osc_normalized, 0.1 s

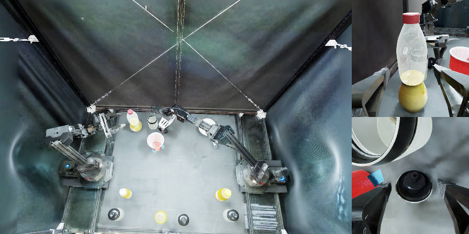R 287 77 31, -16 31 -94, 81 -50 -30, 67. L 278 323 164, 42 -91 -1, -91 -42 0, 66. Camera -221 8 1250, 44 -1 -90, 3 -100 2

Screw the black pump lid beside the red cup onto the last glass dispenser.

[0.003, 0.002, 0.005, 0.000, 0.000, 0.000, 0.00, 0.000, 0.000, 0.000, 0.000, 0.000, 0.000, -1.00]
